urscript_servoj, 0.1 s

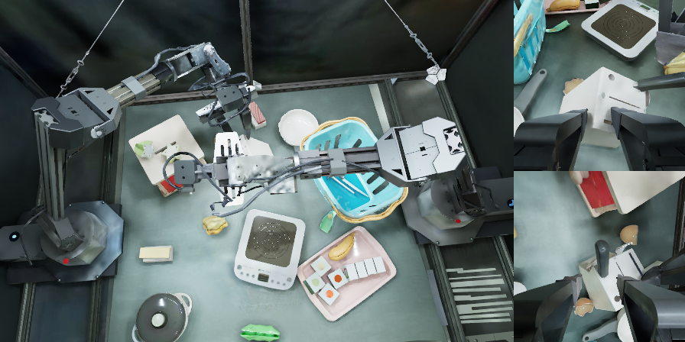R joints -2 33 -31 -26 79 2, 110 70 157, 42 14 -90, 91 -3 42, 33. L joints 43 33 -17 -44 91 114, 197 35 137, -66 -30 -69, -40 92 -2, 22. Camera -202 22 878, 38 -2 -93, -9 -100 -2
servoj([-0.0405, 0.5780, -0.5403, -0.4491, 1.3746, 0.0364]) # right
rq_move(120) # right
servoj([0.7449, 0.5711, -0.3002, -0.7618, 1.5797, 1.9944]) # left
rq_move(168) # left

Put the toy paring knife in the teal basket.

servoj([-0.0491, 0.5919, -0.5421, -0.4570, 1.3441, 0.0044]) # right
rq_move(116) # right
servoj([0.7438, 0.5798, -0.3003, -0.7530, 1.5798, 1.9880]) # left
rq_move(173) # left
